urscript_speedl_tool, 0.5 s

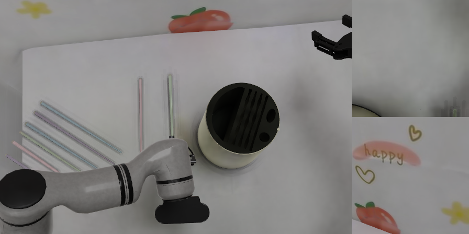R 297 642 320, -38 58 72, 88 -1 47, 62. L -6 884 104, -1 98 18, -100 0 -5, 4. Camera 902, 0 97 23, 100 0 0

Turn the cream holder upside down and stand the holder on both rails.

speedl(in_tool([0.000, 0.000, 0.000, 0.00, 0.00, 0.00]), a=5) # right
rq_move(0) # right
speedl(in_tool([0.001, 0.001, 0.001, -0.01, -0.01, -0.01]), a=5) # left
rq_move(172) # left
